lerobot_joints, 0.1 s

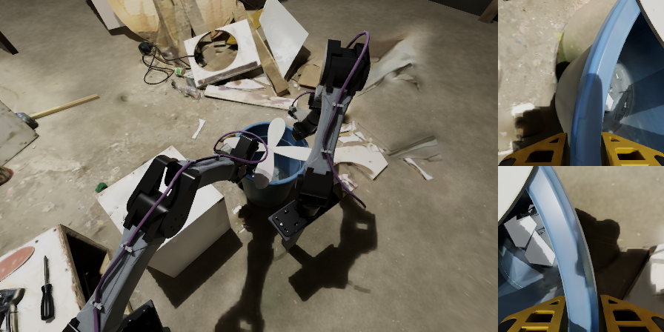R joints -48 132 65 -17 -17 -45, 283 -531 -50, 30 11 -95, -3 -99 -12, 16. L joints -65 155 110 -18 -15 -67, 282 -233 -38, 43 -30 -85, 2 -94 34, 17. Camera -124 1 697, 45 -31 -84, -57 -82 -1
{"right_j1.pos": -48.5, "right_j2.pos": 131.6, "right_j3.pos": 65.1, "right_j4.pos": -16.7, "right_j5.pos": -17.1, "right_j6.pos": -45.2, "right_grip.pos": 17, "left_j1.pos": -65.4, "left_j2.pos": 154.7, "left_j3.pos": 110.1, "left_j4.pos": -17.6, "left_j5.pos": -15.3, "left_j6.pos": -67.4, "left_grip.pos": 18}

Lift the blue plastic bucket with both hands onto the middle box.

{"right_j1.pos": -48.9, "right_j2.pos": 128.6, "right_j3.pos": 66.0, "right_j4.pos": -21.5, "right_j5.pos": -17.9, "right_j6.pos": -46.4, "right_grip.pos": 0, "left_j1.pos": -65.3, "left_j2.pos": 152.7, "left_j3.pos": 108.9, "left_j4.pos": -17.9, "left_j5.pos": -14.8, "left_j6.pos": -67.3, "left_grip.pos": 0}
